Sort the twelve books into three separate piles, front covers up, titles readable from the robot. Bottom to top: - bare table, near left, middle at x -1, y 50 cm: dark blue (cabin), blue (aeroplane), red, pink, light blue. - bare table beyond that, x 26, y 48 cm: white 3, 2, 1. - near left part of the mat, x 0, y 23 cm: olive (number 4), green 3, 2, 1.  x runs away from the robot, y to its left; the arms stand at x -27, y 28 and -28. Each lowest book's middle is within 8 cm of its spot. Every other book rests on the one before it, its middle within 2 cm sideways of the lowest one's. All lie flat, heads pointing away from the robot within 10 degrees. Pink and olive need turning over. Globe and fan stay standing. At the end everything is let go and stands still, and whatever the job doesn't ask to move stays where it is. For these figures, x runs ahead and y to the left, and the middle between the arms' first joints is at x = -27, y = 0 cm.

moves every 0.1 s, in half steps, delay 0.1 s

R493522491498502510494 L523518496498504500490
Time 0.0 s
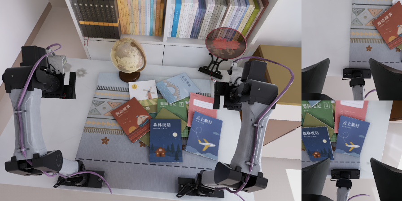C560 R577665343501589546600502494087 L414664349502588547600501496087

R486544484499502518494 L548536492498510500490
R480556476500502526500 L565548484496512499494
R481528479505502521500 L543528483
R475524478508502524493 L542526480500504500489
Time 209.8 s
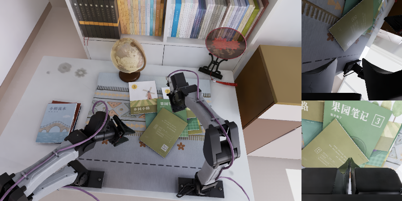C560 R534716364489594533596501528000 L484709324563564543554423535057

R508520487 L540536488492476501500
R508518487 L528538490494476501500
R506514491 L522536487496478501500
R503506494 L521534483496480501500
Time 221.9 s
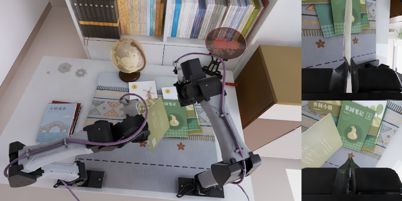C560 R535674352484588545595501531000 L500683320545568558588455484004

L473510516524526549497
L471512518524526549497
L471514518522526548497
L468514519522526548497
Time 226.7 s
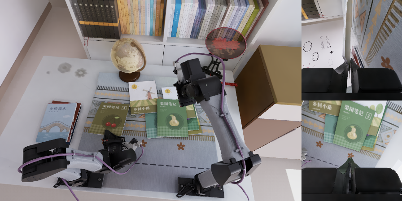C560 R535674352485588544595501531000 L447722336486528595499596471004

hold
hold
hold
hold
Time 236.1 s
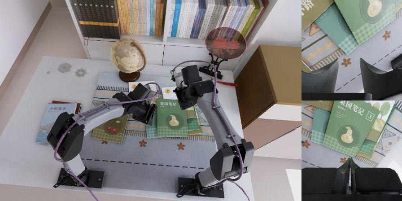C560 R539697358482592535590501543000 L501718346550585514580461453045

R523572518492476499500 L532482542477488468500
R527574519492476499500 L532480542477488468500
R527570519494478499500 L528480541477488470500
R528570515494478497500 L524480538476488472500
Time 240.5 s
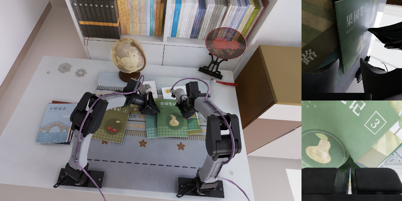C560 R549736364479595525579501561000 L513732365585553500553415497045

R496526497 L510538475491498507500
R497528495 L510530477493498505500
R497526493 L508522479493498505500
R497526491 L504520478493498507500
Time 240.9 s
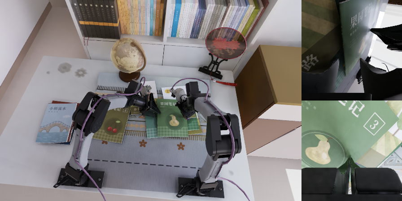C560 R548736365479594526579501561000 L514734365585553499553415497045

R497526493 L502522478493498507500
R497526493494500501500 L502522478493498507500
R497526493 L502522478493498507500
R497526493 L501518482493498505500
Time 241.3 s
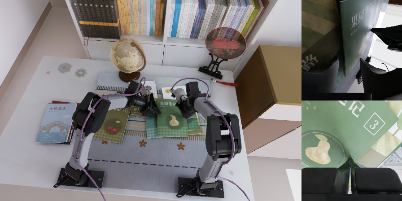C560 R548736365479594526579501561000 L515735364584554499554416498045

R497526493 L499516484495500505500
R497526493 L499516484497500506500
R497526493 L498516486497500506500
R497526493 L498512486
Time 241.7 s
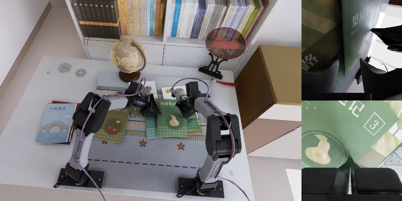C560 R548736365479594526579501561000 L515735364585553499553415500045

R497526493 L498508486
R495526493 L509508485
R493526493 L518508487
R493526493 L531506487
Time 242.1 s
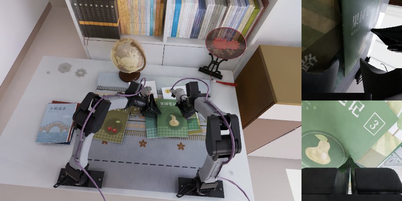C560 R548736365479594526579501561000 L515735364584554499554416500045

R491526492 L540506490
R491526492 L537496496500500498505
R489526492 L528486505500500490505
R491526492 L521474506499498482500
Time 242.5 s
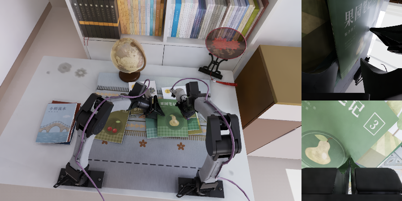C560 R549736365479594526579501561000 L520734361584554498554416500050

R491526492 L521464506500500476500
R491526490494500501500 L515464494494502475482
R491526490494500501500 L511462492492504472482
R491526490494500501500 L508470491492504472473
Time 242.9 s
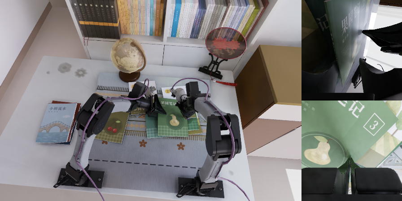C560 R549736365479594527579500561000 L522732363590543502544410497034

R491526490492500501500 L508476491490504474482
R491524490492500501500 L504486490489506480474
R493522491494500501500 L499492492488506484483
R497514491494500501500 L497488491492504489495
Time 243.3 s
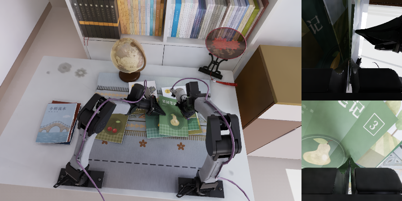C560 R549736365480594527579500561000 L524731363594534501534406497004

R500508490492500501500 L497486491491504492500
R497478491494500501520 L497472491491504494500
R499448492494500501520 L499458494491504494500
R497444504498500502515 L499456494491504494497
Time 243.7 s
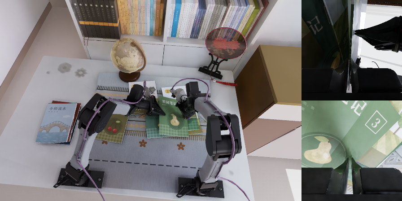C560 R549735361480596520579504561020 L524731363594533501533406499004

R496422524510500502513 L499440496495504493497
R497406530514500502513 L498424498499506492497
R497392528514500502520 L498410500502506490497
R497382532518500503513 L500400502506506489497
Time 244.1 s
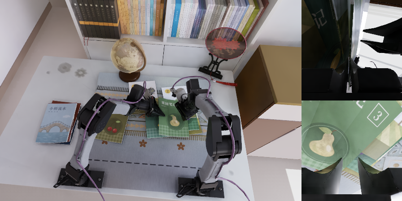C560 R549728360480597516579506561038 L523730361593536499536407504004

R495382530518500503520 L493390507509504481497
R496384526516498503513 L489380508510504475497
R496386524516498503520 L483378505509504471497
R496386522516498503513 L473382506505504470497
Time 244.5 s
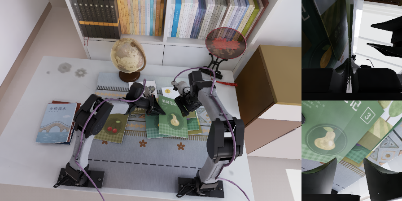C560 R549715362480597517579506561063 L523722361595530499530405502004

R497412520516500503508 L473402506504504478497
R497436518516500503500 L479418505503504484497
R498456512514500502500 L487428504506504487497
R498460510512500502500 L489432504508504487497
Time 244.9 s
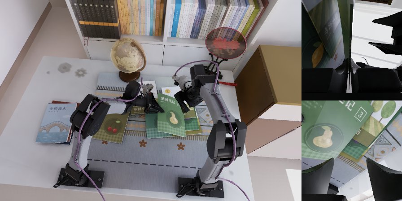C560 R549709363480596518579505561070 L521718361597526498526403505004

R498460510512500502500 L489432504508504487497
R498460510512500502500 L489434506510504487497
R499464508512500502500 L491440507510502489497
R497474506508498501500 L493460505507502493497
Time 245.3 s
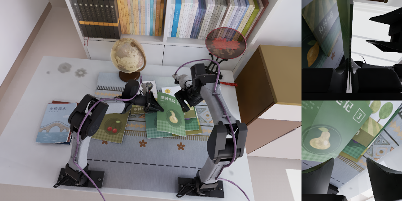C560 R549705364479595522579503561070 L520712361598522498522402502004

R498488502 L498482502
hold
R500504498 L501500504
R500504500 L501502504
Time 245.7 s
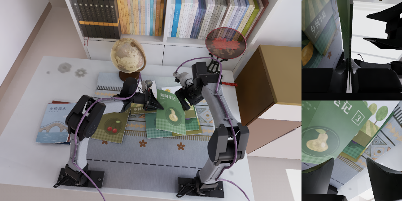C560 R549703365479595524579502561070 L520709361598520497520402500004

R500504500 L501500504
R500504500 L501502504
R500504500 L501500504
L501502504
L501500504
R500504500 L501500504
L501500504
L501500504
L501502504
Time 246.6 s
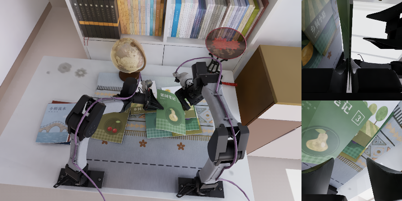C560 R549703365479595524579502562070 L520709361598520497520402500004

hold
L500504502
L500504500
L500504500
R496496497501510506500 L475488506499490504497
R493488495502518512500 L452472510499480506497
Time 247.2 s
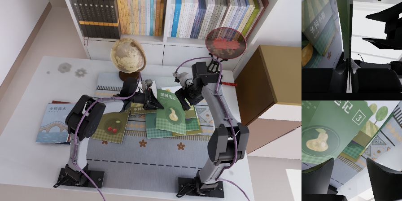C560 R549703365478595524579502562070 L519709362598521498521402502004

R491482492503524517500 L431454511501472506497
R489476490505528521500 L426438508504472503497
R488472484506530523500 L429438502504474501497
R487472480504530523500 L429452499500474500497
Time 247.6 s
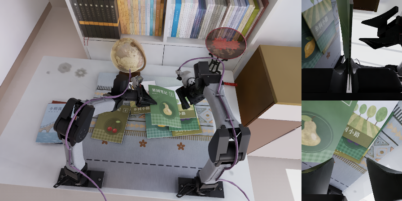C560 R548700365473592530585509552070 L507699366596522515522402503004

R485476479502530525500 L431456499497478495497
R483478479500530526500 L433454501498480489497
R483480479500530526500 L437450502498484486497
R481476479499532530500 L439446498500490478497
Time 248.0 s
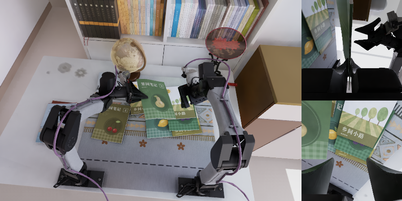C560 R546697364468588534589517542070 L497691369595518526517402503004

R480472476499534532500 L444440495501496472497
R481478479499528528500 L458458487494502475497
R479476478497530530500 L462466482490506474497
R476474476496532536500 L462466482490508472497
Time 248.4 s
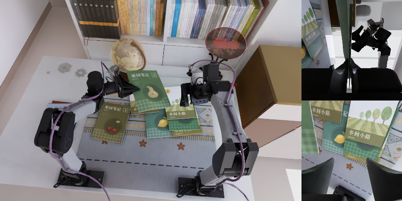C560 R544693362461583540591528530070 L488680372595500531502400495004

R474472473494534539500 L472486483487508482497
R472468471493534543500 L488518486475506492497
R470466471493534545500 L500534488476506498497
R471468469490534547500 L502534490484504499497
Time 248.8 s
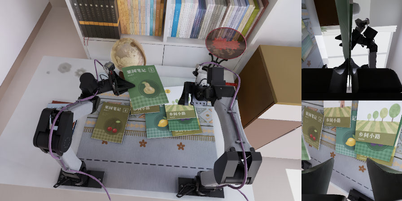C560 R541688360454575547588545515070 L485673371595492529493400495004

R471468467488532547500 L501534492488502500497
R471470467486530548500 L501534494490500500497
R471470469486528548500 L503528496492500501497
R471470467484528550500 L502514498
